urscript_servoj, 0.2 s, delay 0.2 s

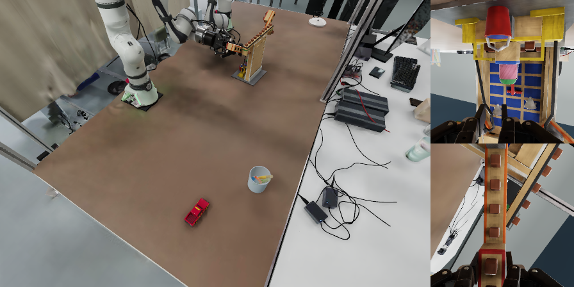R joints 65 2 1 -148 -106 102 30, 415 -177 282, 100 -5 -5, 7 53 85, 36. L joints -52 32 -15 -137 141 97 13, 392 27 134, 90 -43 -4, 43 90 -2, 24. Camera 850 -1135 850, -29 50 -82, 87 49 -1
servoj([1.1397, 0.0392, 0.0196, -2.5873, -1.8464, 1.7795, 0.5155]) # right
rq_move(150) # right
servoj([-0.9132, 0.5515, -0.2648, -2.3878, 2.4677, 1.6977, 0.2283]) # left
rq_move(184) # left

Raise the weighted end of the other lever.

servoj([1.1286, -0.1096, -0.0027, -2.6168, -1.8431, 1.9249, 0.1016]) # right
servoj([-0.9109, 0.6229, -0.2490, -2.2518, 2.4841, 1.7614, 0.2864]) # left
